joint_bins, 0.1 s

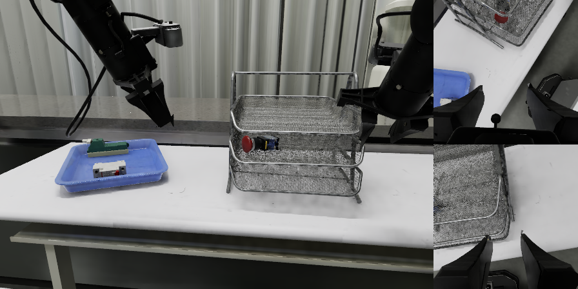R joints 9 67 -43 -10 31 27, 306 -268 170, 64 0 -77, -14 -98 -11, 39. L joints -31 77 -61 -9 50 34, 270 94 203, 37 -34 -86, -84 -52 -16, 57. Camera -172 -61 283, 95 12 -29, 13 -99 0

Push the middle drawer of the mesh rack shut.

128 128 128 128 128 128 101 128 128 128 128 128 128 149
